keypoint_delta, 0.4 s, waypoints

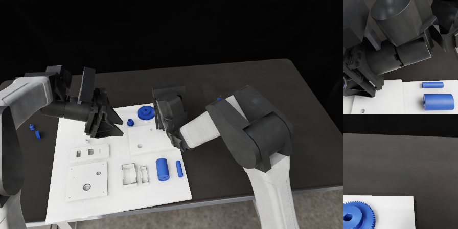R -20 678 620, -18 40 90, 98 0 19, 37. L -147 572 485, 91 40 12, 14 0 -99, 38. Camera 707, 0 73 68, 100 1 0

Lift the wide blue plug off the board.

R499480502534495509461495495 L500500500499500504501500496
